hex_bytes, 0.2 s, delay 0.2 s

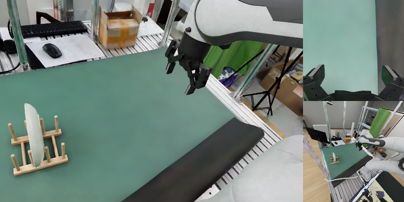R 170 376 476, -2 100 1, 56 1 -83, 85. Camera 718, 17 69 70, 97 -23 0

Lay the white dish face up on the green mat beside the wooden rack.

6CB75780A7878676EE003
